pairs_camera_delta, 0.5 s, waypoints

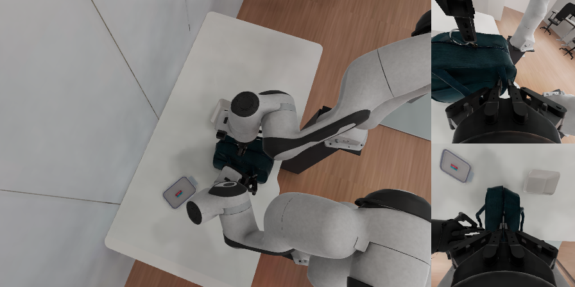R 102 4 999, 9 31 95, 31 -91 27, 3. L 131 122 1035, 59 -22 78, 77 45 -45, 15. Camera 1171, 0 -28 -96

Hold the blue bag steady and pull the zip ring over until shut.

R: position x=-57 y=-11 z=-1 rotation rx=-2.4 ry=+8.0 rz=-2.5 grip=-3 | L: position x=+0 y=+6 z=+21 rotation rx=-1.6 ry=-0.1 rz=-0.6 grip=-15
